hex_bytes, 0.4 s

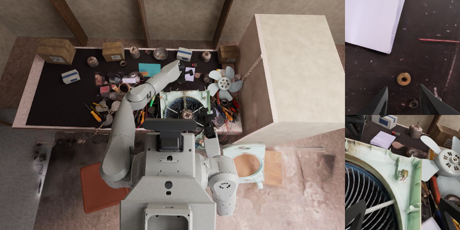R 250 1168 444, 0 35 94, 96 -28 10, 89. L 80 1264 728, 13 99 3, 18 0 -98, 37. Camera 1304, 1 95 32, 100 -1 0

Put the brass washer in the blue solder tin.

8008008008008008000247F17F389C8048077FE948
